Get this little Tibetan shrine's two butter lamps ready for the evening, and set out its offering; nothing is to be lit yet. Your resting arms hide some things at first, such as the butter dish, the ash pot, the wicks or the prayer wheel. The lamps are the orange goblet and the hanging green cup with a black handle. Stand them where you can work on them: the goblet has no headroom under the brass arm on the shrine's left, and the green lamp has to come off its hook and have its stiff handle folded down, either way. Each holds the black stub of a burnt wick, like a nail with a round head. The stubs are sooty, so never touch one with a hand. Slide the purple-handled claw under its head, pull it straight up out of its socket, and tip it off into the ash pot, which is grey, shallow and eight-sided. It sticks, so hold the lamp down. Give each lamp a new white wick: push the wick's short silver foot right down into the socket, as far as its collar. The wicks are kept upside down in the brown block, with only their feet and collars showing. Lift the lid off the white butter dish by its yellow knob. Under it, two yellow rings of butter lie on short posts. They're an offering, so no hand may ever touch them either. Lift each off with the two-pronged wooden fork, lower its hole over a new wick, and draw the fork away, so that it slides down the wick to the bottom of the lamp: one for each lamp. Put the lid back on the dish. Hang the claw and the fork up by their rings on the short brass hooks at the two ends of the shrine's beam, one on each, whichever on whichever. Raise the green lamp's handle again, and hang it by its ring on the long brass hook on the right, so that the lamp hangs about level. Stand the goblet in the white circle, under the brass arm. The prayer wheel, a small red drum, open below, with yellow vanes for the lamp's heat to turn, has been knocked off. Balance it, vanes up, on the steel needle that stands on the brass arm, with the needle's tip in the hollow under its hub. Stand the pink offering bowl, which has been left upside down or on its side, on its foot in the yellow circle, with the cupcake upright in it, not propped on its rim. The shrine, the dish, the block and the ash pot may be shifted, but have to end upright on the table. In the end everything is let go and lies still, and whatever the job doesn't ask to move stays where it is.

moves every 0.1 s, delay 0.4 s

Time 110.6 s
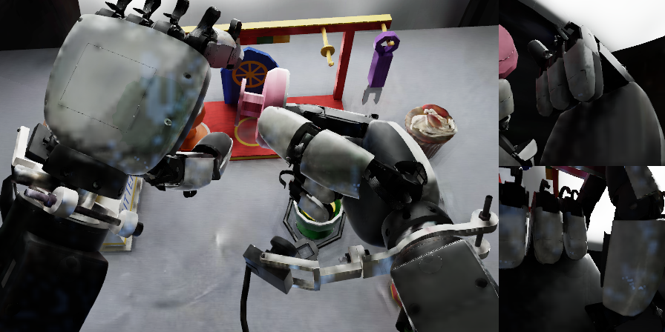C555 R501564309448441562476440423002 L486563313580549534523422558055

R495516514499500484500 L481551483526511536500
R494520520498500478500 L486553484527512536494
R492522522498500473500 L490553484527513536495
R491519522498500473500 L491554485526513536493
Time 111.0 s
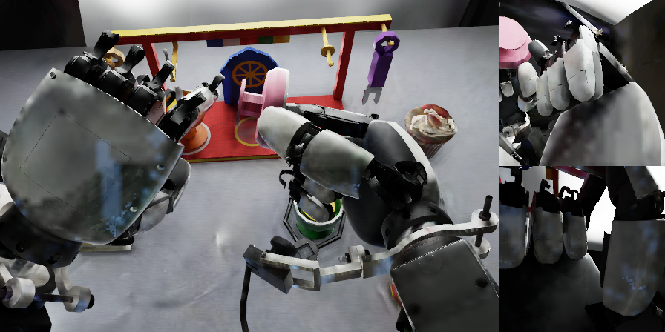C555 R500566309445444562474441423002 L480571305566563541556422528056

R490517521498500474500 L491554485526513536494
R489516520498500474500 L491549486522510530500
R489516520498500473500 L491544487517508525500
R488516519498500473500 L494531491510505516500
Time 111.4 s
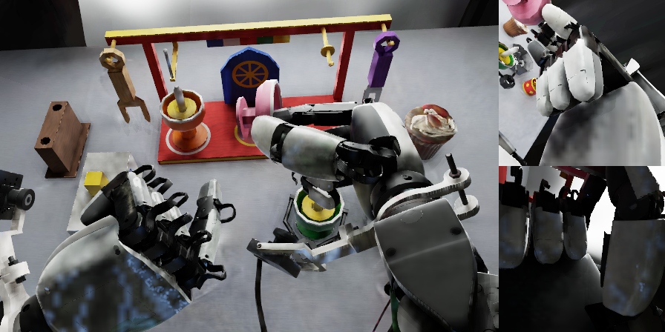C555 R498576316427472562454453425002 L477588298542568560589457487052

R486516518498499473500 L496520495505502509500
R485518518498499473500 L497509498502501504500
R485518518498500473500 L498504499
R484520518498500473500
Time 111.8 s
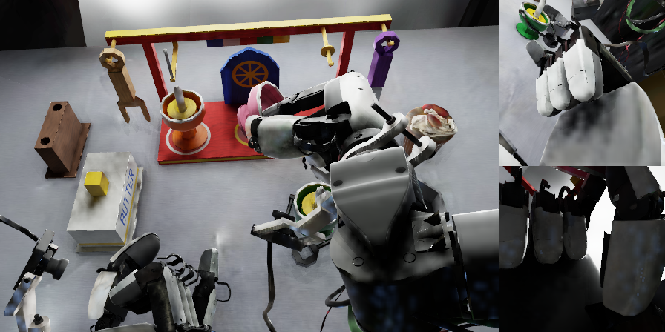C555 R497583323422502562440470426002 L474602293528562573595493469049

R483521518498499473500 L499501501
R482522518498499473500
R481524519498499472500
R482522516499499477500
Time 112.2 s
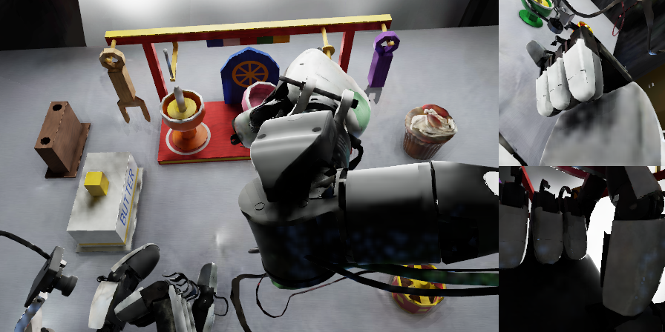C555 R495592332431540561433497426002 L474606292526561574595499468049

R482520512499499483500
R487513505499499492500
R492506500
R496502498
